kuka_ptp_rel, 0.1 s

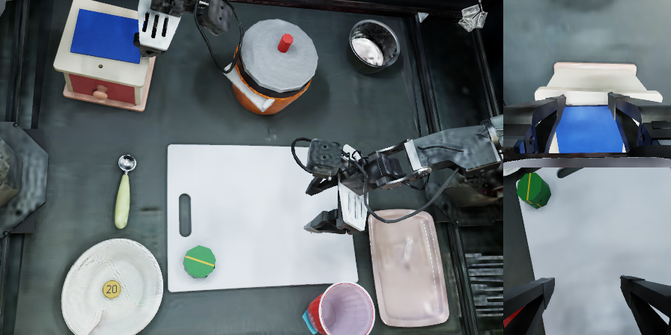R joints 9 -5 37 5 29 25, -77 -84 93, -13 46 -88, 92 -27 -27, 67. L joints 36 4 15 5 72 43, 227 196 124, 3 6 -100, -99 16 -2, 46. Camera -249 213 854, 30 -24 -92, -7 -97 23

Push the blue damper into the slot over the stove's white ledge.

L: PTP_REL {A1 0.70, A2 -0.71, A3 0.93, A4 0.05, A5 -0.23, A6 0.62}
L: GRIP(44.8)
